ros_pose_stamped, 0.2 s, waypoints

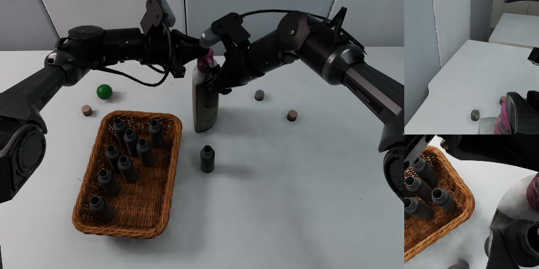R 456 -14 201, 30 58 -76, 75 -63 -19, 30. L 502 9 249, 33 -90 -29, -94 -35 4, 9. Camera 3 2 696, 55 1 -84, 0 -100 -1
right_pose: {position: {x: 0.4560, y: -0.0141, z: 0.2007}, orientation: {x: -0.863, y: -0.368, z: -0.267, w: 0.221}}
right_gripper: {position: 0.0303}
left_pose: {position: {x: 0.5020, y: 0.0085, z: 0.2488}, orientation: {x: 0.665, y: -0.448, z: 0.483, w: 0.352}}
left_gripper: {position: 0.0087}

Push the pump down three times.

right_pose: {position: {x: 0.4544, y: -0.0140, z: 0.1991}, orientation: {x: -0.862, y: -0.369, z: -0.266, w: 0.223}}
right_gripper: {position: 0.0203}
left_pose: {position: {x: 0.5029, y: 0.0107, z: 0.2183}, orientation: {x: 0.679, y: -0.449, z: 0.465, w: 0.347}}
left_gripper: {position: 0.0086}
